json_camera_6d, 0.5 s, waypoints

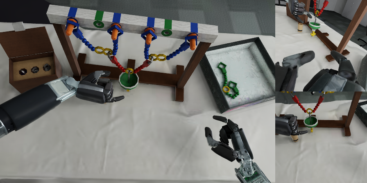R 220 99 642, -74 -54 41, 62 -77 12, 33, tips 9 15 127, 9 77 144, -2 35 87, -18 32 83, -36 29 82. L -76 -23 723, 72 -28 63, 53 81 -25, 85, tips -7 -12 123, -10 96 141, 4 33 85, 21 31 80, 37 31 78. Camera 757, 7 -40 -91
{"right": {"position": [0.220, 0.099, 0.642], "rotation": [-0.254, -0.342, -0.905, 0.625, -0.772, 0.116], "gripper": 0.033, "thumb": [0.009, 0.015, 0.127], "index": [0.009, 0.077, 0.144], "middle": [-0.002, 0.035, 0.087], "ring": [-0.018, 0.032, 0.083], "little": [-0.036, 0.029, 0.082]}, "left": {"position": [-0.076, -0.023, 0.723], "rotation": [0.441, -0.519, -0.733, 0.534, 0.808, -0.250], "gripper": 0.085, "thumb": [-0.007, -0.012, 0.123], "index": [-0.010, 0.096, 0.141], "middle": [0.004, 0.033, 0.085], "ring": [0.021, 0.031, 0.080], "little": [0.037, 0.031, 0.078]}}

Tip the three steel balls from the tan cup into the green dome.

{"right": {"position": [0.220, 0.099, 0.643], "rotation": [-0.255, -0.341, -0.905, 0.623, -0.773, 0.116], "gripper": 0.040, "thumb": [0.009, 0.015, 0.127], "index": [0.009, 0.076, 0.144], "middle": [-0.002, 0.035, 0.087], "ring": [-0.018, 0.032, 0.083], "little": [-0.036, 0.029, 0.082]}, "left": {"position": [-0.137, 0.030, 0.738], "rotation": [0.288, -0.580, -0.762, 0.771, 0.613, -0.175], "gripper": 0.046, "thumb": [-0.007, 0.000, 0.126], "index": [-0.006, 0.077, 0.145], "middle": [0.004, 0.034, 0.085], "ring": [0.021, 0.031, 0.080], "little": [0.037, 0.031, 0.078]}}
